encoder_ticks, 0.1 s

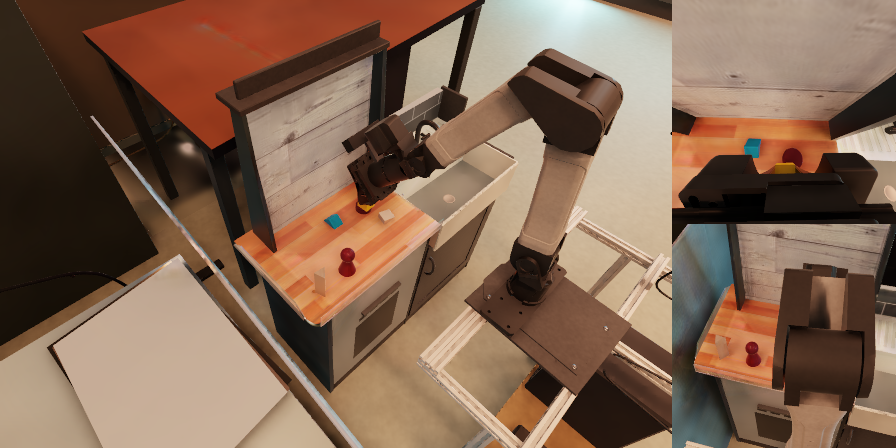R joints 8 98 43 8 4 4, 379 46 63, 68 3 -73, 5 -100 0, 26. Camera -52 532 735, 48 -43 -76, -67 -74 0
2142,3168,2538,2144,2093,2092,26

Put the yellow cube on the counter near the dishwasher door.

2262,3049,2420,2138,2169,2181,0
